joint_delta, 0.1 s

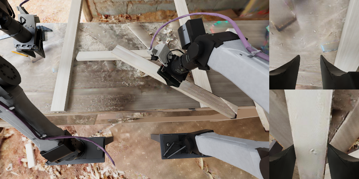R joints 10 85 59 -51 -14 -47, 268 -171 94, 18 27 -95, 85 -53 1, 52. L joints 24 129 114 -62 0 24, 416 430 82, 20 9 -97, 0 -100 -9, 38. Camera 59 5 566, 33 -3 -94, -4 -100 2

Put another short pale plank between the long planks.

R575450500492504524460 L500500500500500500501
